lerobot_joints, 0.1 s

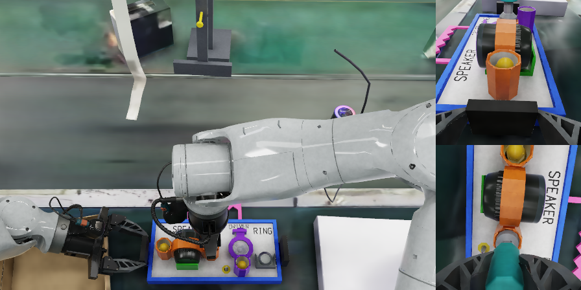R joints 33 -76 -30 -111 89 59 24, 303 12 117, -1 -1 -100, 100 5 -1, 25. L joints 146 30 -96 -102 -65 -36 -39, 304 165 40, 0 -87 -50, -100 0 0, 56. Camera 0 11 855, 58 -1 -81, 0 -100 1
{"right_j1.pos": 32.7, "right_j2.pos": -76.0, "right_j3.pos": -30.2, "right_j4.pos": -110.6, "right_j5.pos": 89.3, "right_j6.pos": 58.9, "right_j7.pos": 23.7, "right_grip.pos": 31, "left_j1.pos": 146.3, "left_j2.pos": 30.2, "left_j3.pos": -96.3, "left_j4.pos": -102.1, "left_j5.pos": -65.2, "left_j6.pos": -36.1, "left_j7.pos": -39.3, "left_grip.pos": 71}

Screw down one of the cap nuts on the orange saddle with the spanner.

{"right_j1.pos": 36.2, "right_j2.pos": -78.0, "right_j3.pos": -33.4, "right_j4.pos": -110.7, "right_j5.pos": 111.4, "right_j6.pos": 58.3, "right_j7.pos": 7.0, "right_grip.pos": 26, "left_j1.pos": 146.3, "left_j2.pos": 30.2, "left_j3.pos": -96.3, "left_j4.pos": -102.1, "left_j5.pos": -65.2, "left_j6.pos": -36.1, "left_j7.pos": -39.3, "left_grip.pos": 18}
